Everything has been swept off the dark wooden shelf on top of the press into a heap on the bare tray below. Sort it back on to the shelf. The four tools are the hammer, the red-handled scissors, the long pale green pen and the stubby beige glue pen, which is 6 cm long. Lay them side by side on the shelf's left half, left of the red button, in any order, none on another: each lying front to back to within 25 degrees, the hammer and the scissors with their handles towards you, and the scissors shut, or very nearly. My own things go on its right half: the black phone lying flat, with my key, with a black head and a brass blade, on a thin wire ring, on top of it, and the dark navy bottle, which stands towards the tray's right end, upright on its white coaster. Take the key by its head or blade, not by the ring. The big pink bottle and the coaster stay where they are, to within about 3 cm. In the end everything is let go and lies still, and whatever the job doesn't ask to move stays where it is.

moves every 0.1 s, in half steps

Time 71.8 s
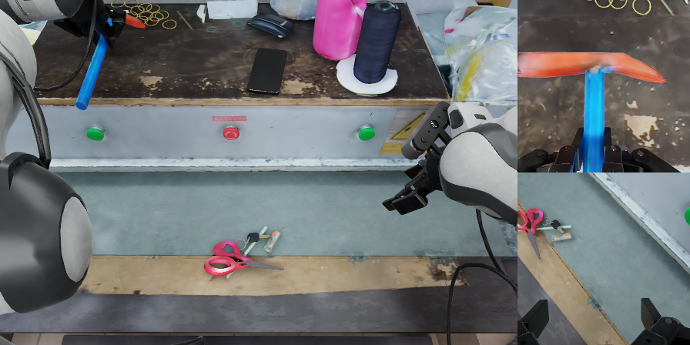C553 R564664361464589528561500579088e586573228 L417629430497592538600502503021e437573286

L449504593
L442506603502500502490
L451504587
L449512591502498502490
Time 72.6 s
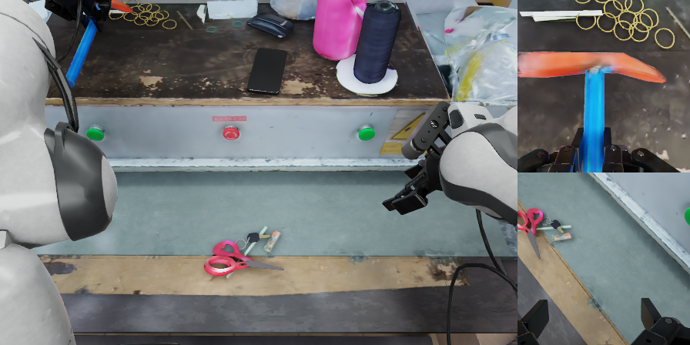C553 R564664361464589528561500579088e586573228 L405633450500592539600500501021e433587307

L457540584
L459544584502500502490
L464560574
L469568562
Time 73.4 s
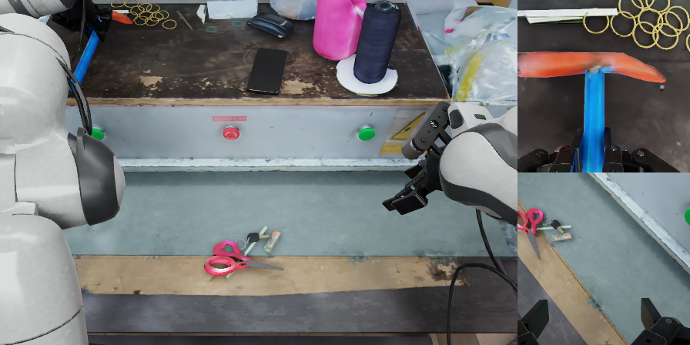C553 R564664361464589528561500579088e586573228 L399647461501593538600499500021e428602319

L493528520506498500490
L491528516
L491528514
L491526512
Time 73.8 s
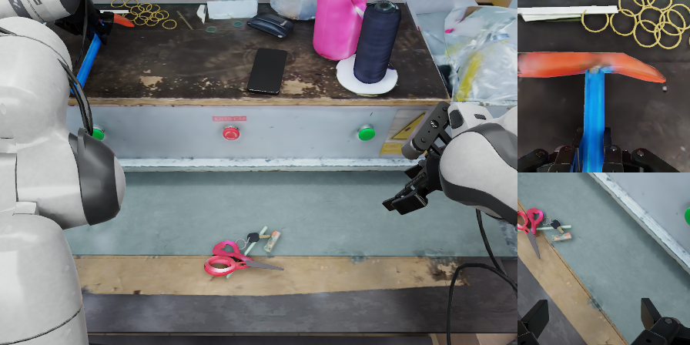C553 R564664361464589528561500579088e586573228 L399650462501592539600498500021e428603320

L491524512
L491520512
L493518510
L493516510
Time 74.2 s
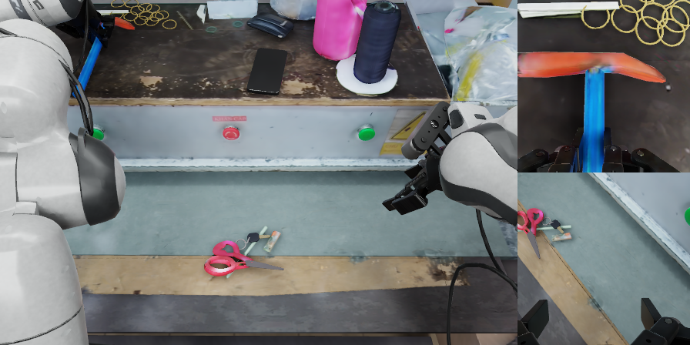C553 R564664361464589528561500579088e586573228 L399652462501592539600498500021e428603320

L493516510
L493514510
L493514510
L493512510
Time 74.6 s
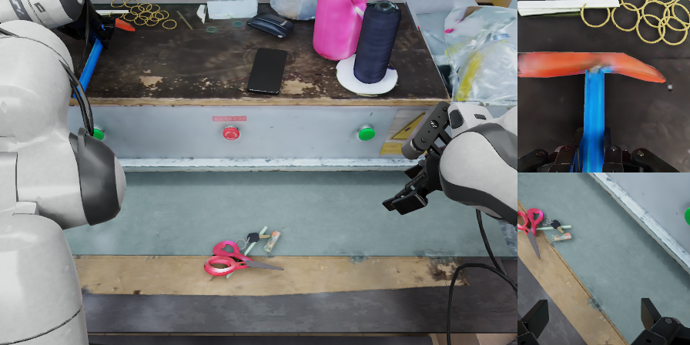C553 R564664361464589528561500579088e586573228 L399653462501592539600498500021e428603320

L493512510
L493512510
L493512510
L493510510
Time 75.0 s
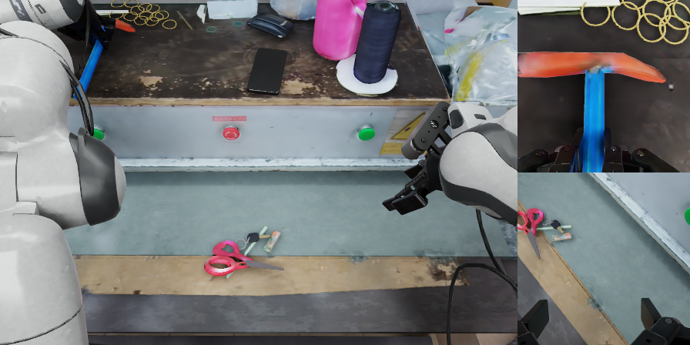C553 R564664361464589528561500579088e586573228 L399654462502592539600498500021e428603320

L494510508
L493508510
L494508508
L496506506
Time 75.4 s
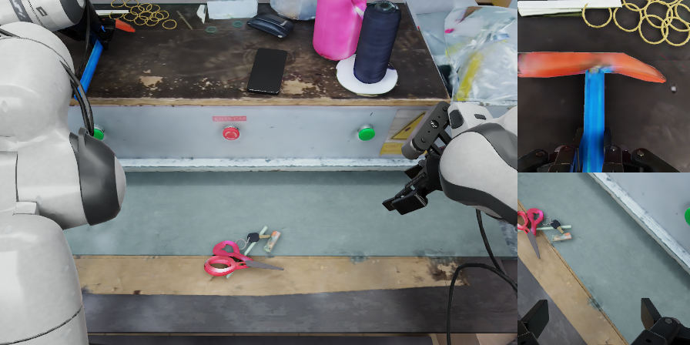C553 R564664361464589528561500579088e586573228 L399655463501592540600499500021e428603320

L498504504
L498504500
L500504498
L500504498
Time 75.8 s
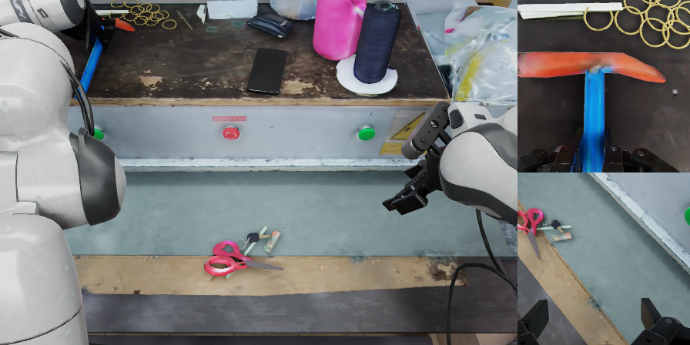C553 R564664361464589528561500579088e586573228 L398655464501591541600499501021e428603320

L500504498
L500504498
L500504498
L500504498
L500504498
L500504498
L500504498
L500504498
L500504498
L500504498
L500504498
L500504498
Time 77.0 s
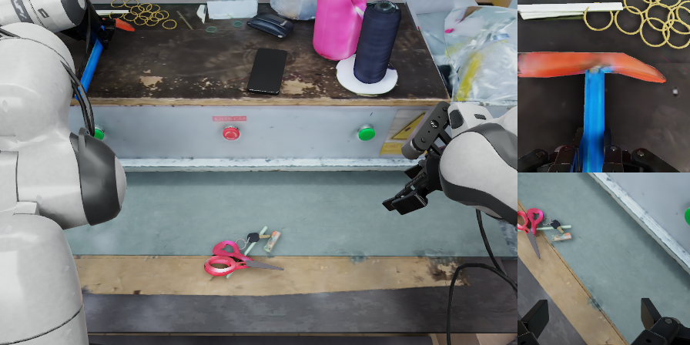C553 R564664361464589528561500579088e586573228 L398655464500591541600499501021e428603320

L500504498
L500504498
L500504498
L500504498500500500520
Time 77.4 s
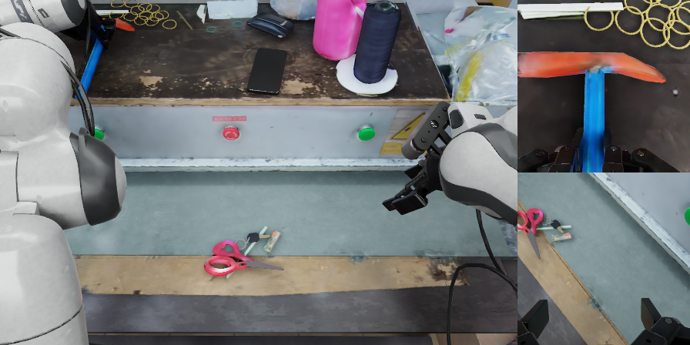C553 R564664361464589528561500579088e586573228 L398655464500591541600499501021e428603320

L500504498500500500520
L500502498500500500520
L498500498500500500512
L496486492
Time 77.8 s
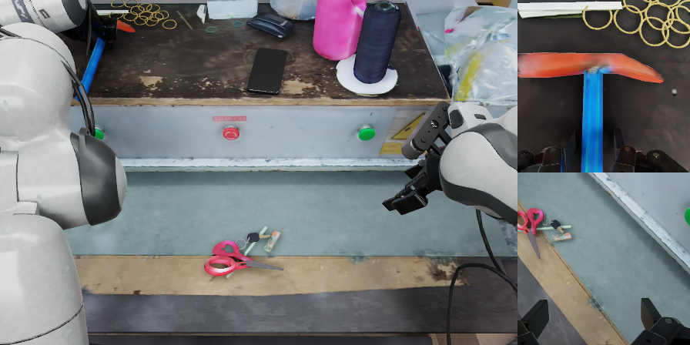C553 R564664361464589528561500579088e586573228 L399655463500591541600499501041e429602319

L497470486
L504450466
L511430451
L526428429498508504500
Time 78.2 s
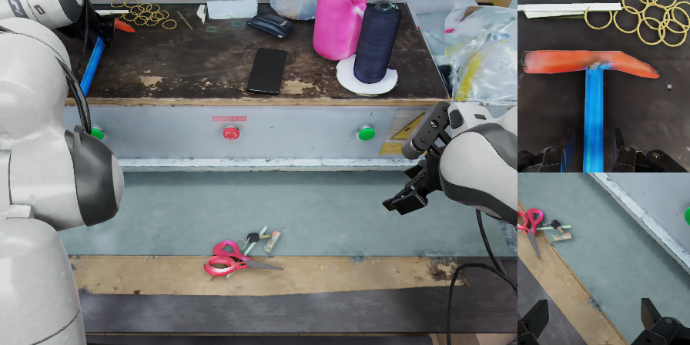C553 R564664361464589528561500579088e586573228 L399650460500591541600500501041e429598316

L537434414494514506500
L543448408494518506500
L547462402492524508500
L548474398490530507500
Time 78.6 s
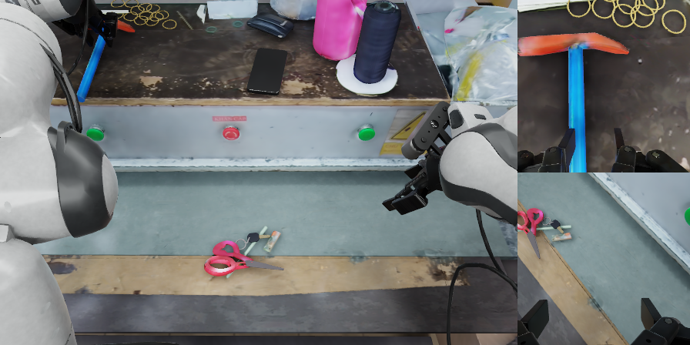C553 R564664361464589528561500579088e586573228 L406643449500593537600503494041e433587307

L548478398489534509500
L534482422492526506500
L534484422492528506500
L536486420492530506500
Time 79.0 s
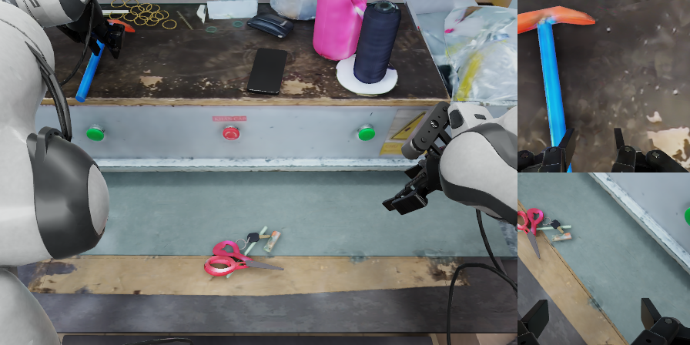C553 R564664361464589528561500579088e586573228 L412643438501594533598506482041e435580297

L543486412492532508500
L534484430494526506500
L536482428494526506500
L536484424494530506500
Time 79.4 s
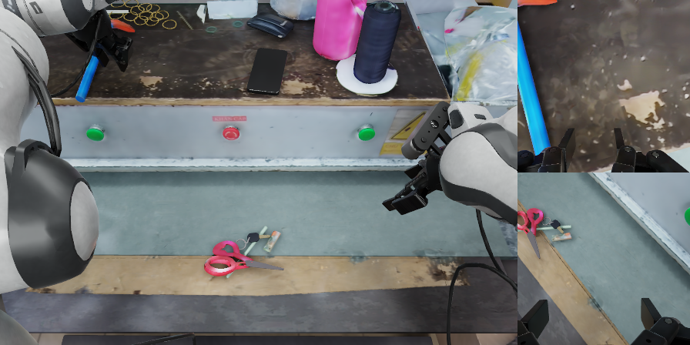C553 R564664361464589528561500579088e586573228 L419643428502596528595508470041e436575289

L541486416492532506500
L530486434494526504500
L534488432496526504500
L536490430494530504500
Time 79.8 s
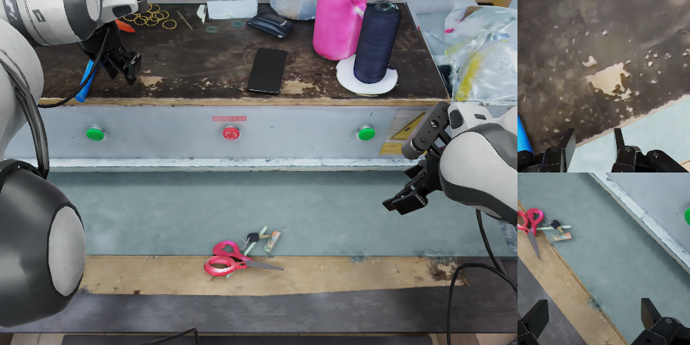C553 R564664361464589528561500579088e586573228 L426643417503597524590508458041e437571281

L542494422494532504500
L531490442496526504500
L533494440496526504500
L535498438494530504500
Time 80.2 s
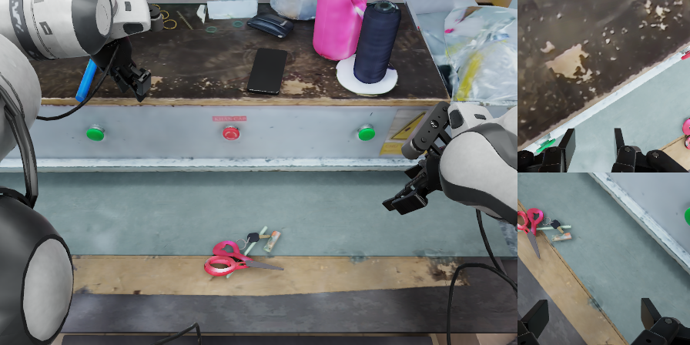C553 R564664361464589528561500579088e586573228 L433645408503598520584508446041e437569274

L542504430494532502500
L531498448496526502500
L533502448496526502500
L535508448496530502500
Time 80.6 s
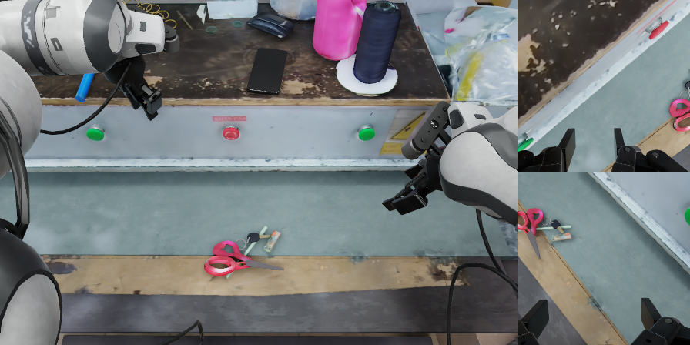C553 R564664361464589528561500579088e586573228 L440649398504599515576507436041e438567268

L543514442494532502500
L530508458496526500500
L532510458496526500505
L534516458496528500505
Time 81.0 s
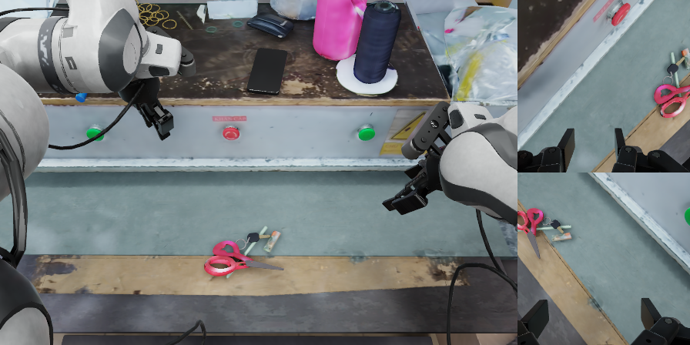C553 R564664361464589528561500579088e586573228 L447654390505599510567505426045e438566264

L543524454496532500500
L534514470498526498500
L535518474498526498500
L537522476498528496500
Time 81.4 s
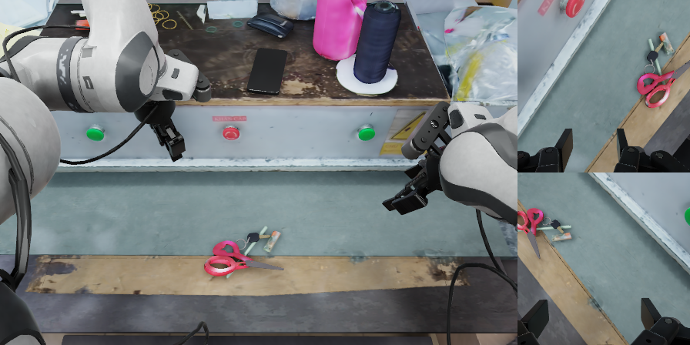C553 R564664361464589528561500579088e586573228 L453661382505600505557501418047e438566261

L545532474498532496500
L537520486500526494500
L541526488500526492500
L543530490500528492500
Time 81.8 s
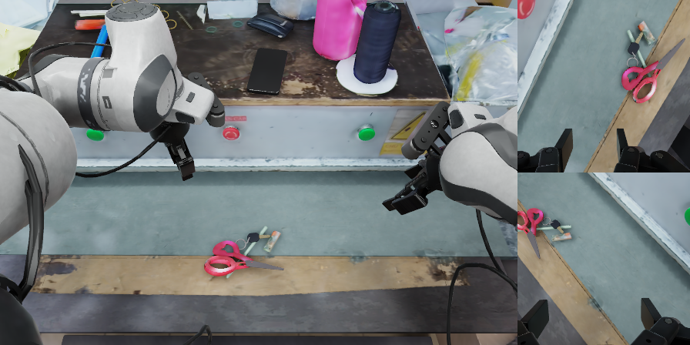C553 R564664361464589528561500579088e586573228 L459668375504600500546498411047e439566261

L551540487501530490500
L544528496501524490500
L546532497501524490500
L550536499499526488500
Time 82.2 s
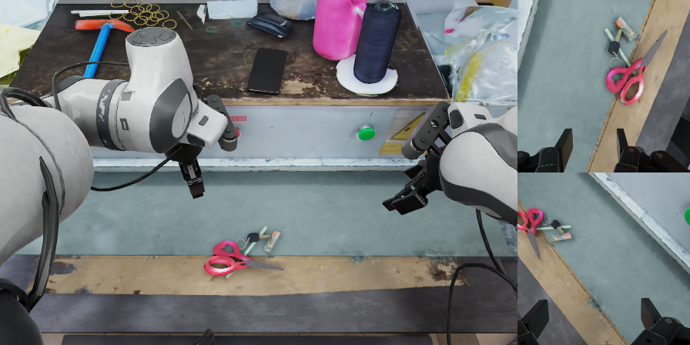C553 R564664361464589528561500579088e586573228 L465676369505600497534495406047e440566261

L556548495497530488500
L546536506499524488500
L548542507499524488500
L550546507499526488500
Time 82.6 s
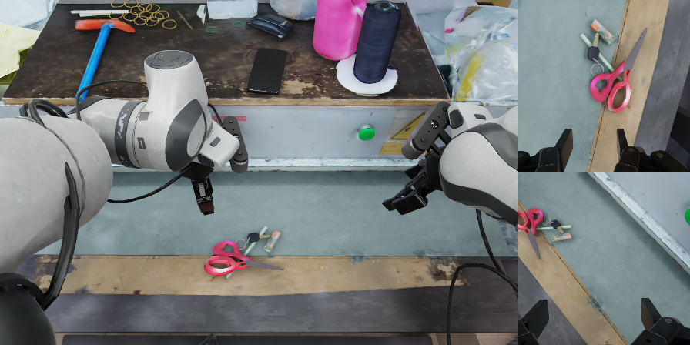C553 R564664361464589528561500579088e586573228 L470683365506600493523492403047e441566263

L556554501497530488500
L548540509499522488500
L550544509497522488500
L550548509497524486500
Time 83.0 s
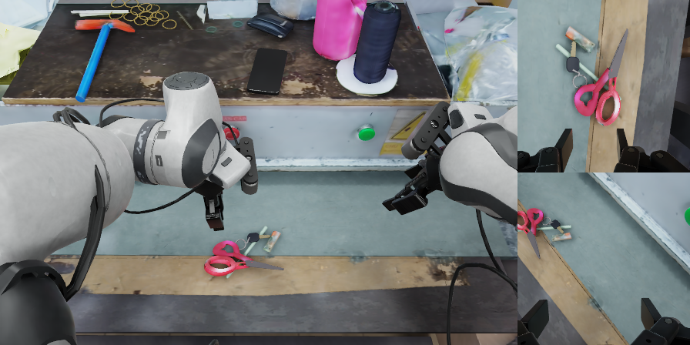C553 R564664361464589528561500579088e586573228 L477693359507599488509488401047e443567267

L554558505497528486500
L545546512499522488500
L545552512499524488500
L547556513497526486500
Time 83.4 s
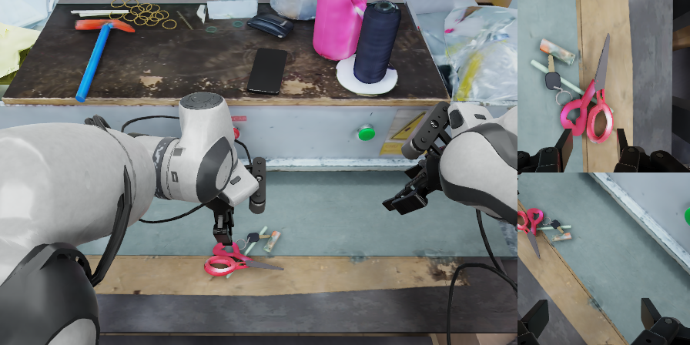C553 R564664361464589528561500579088e586573228 L482702355507598484496485401047e445568272

L549562511497526484500
L541548518499520486500
L535546522499516488500
L531540524501514488500
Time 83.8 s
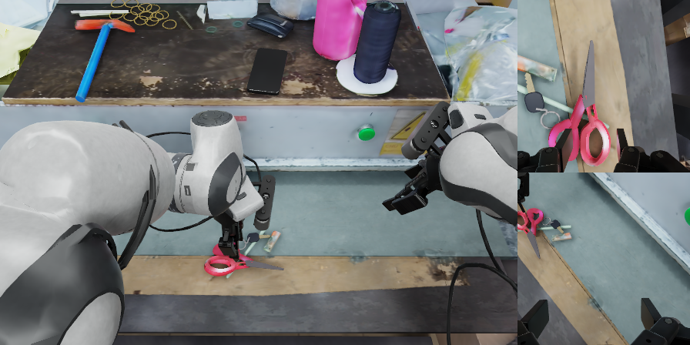C553 R564664361464589528561500579088e586573228 L486711352508598480485482403047e448570277

L529536526501512488500
L529534528501510488500
L526526529503506488500
L524520531503504490500
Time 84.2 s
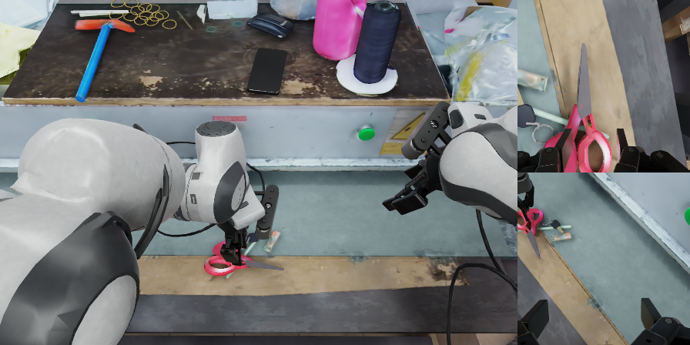C553 R564664361464589528561500579088e586573228 L487716350509597479480481404047e449572281

L520516533503502490500
L520514533503502490500
L520514533505500490500
L520516533504500492500
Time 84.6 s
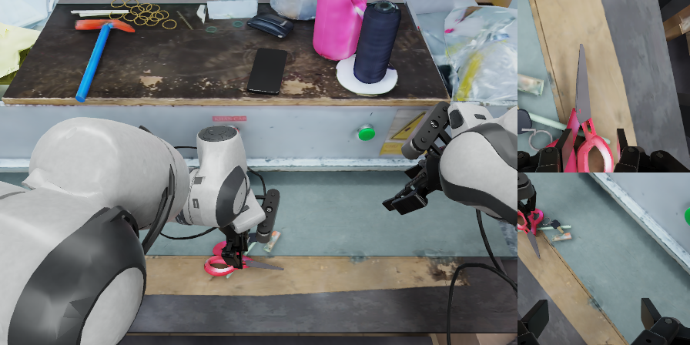C553 R564664361464589528561500579088e586573228 L488719350509597478478481404047e450573283

L518514531504500492500
L518508533502500492500
L518504535502500492500
L516500537502500492500
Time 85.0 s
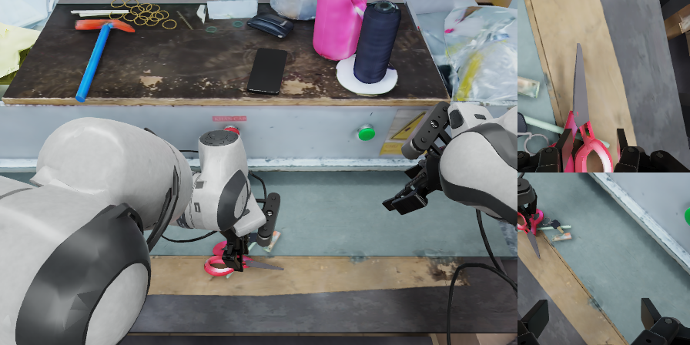C553 R564664361464589528561500579088e586573228 L488721349508597478478480404047e451573284

L518496539505500490500
L518496539505500490500
L518496539504498492500
L514498533502498494500
